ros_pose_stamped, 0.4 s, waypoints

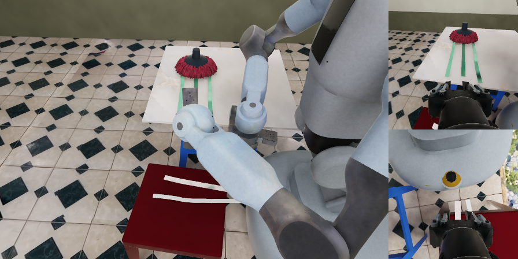R 237 -6 -124, 0 1 -100, 16 99 1, 43. L 430 -115 64, 11 -77 -63, -99 -14 -1, 33. Camera 367 585 692, 4 -71 -70, -100 -6 0
right_pose: {position: {x: 0.2372, y: -0.0057, z: -0.1237}, orientation: {x: -0.080, y: -0.997, z: -0.005, w: 0.001}}
right_gripper: {position: 0.0429}
left_pose: {position: {x: 0.4299, y: -0.1150, z: 0.0642}, orientation: {x: 0.680, y: -0.593, z: 0.327, w: 0.281}}
left_gripper: {position: 0.0330}

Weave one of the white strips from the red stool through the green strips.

right_pose: {position: {x: 0.2413, y: -0.0066, z: -0.1522}, orientation: {x: -0.082, y: -0.997, z: -0.001, w: 0.002}}
right_gripper: {position: 0.0424}
left_pose: {position: {x: 0.4222, y: -0.1250, z: 0.0546}, orientation: {x: 0.672, y: -0.609, z: 0.311, w: 0.285}}
left_gripper: {position: 0.0323}
